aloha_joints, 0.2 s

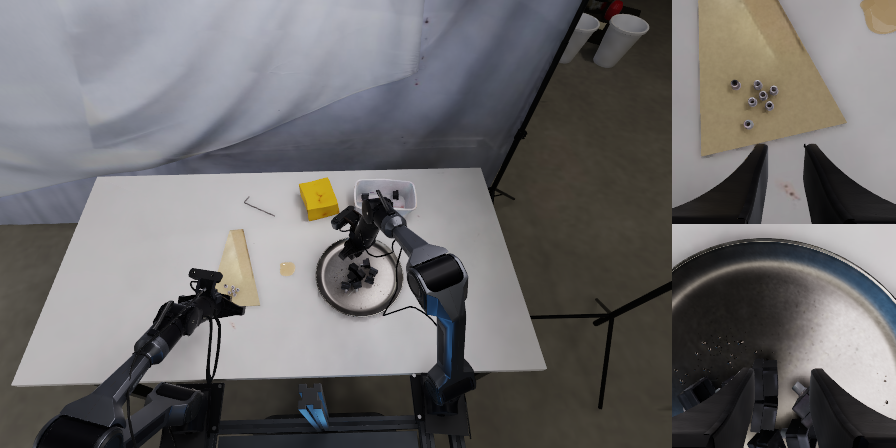R joints 26 118 -87 12 59 -27, 384 -127 75, 2 20 -98, 67 -73 -13, 32. L joints -18 65 -27 0 27 0, 241 233 114, 49 -13 -86, -24 -97 1, 20. Camera -117 -44 1026, 53 -3 -85, -6 -100 0
[-0.313, 1.128, -0.472, -0.007, 0.479, -0.008, 0.20, 0.460, 2.066, -1.511, 0.204, 1.038, -0.471, 0.32]

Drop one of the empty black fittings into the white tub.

[-0.319, 1.112, -0.473, -0.011, 0.465, -0.003, 0.21, 0.479, 2.068, -1.501, 0.216, 1.061, -0.481, 0.32]
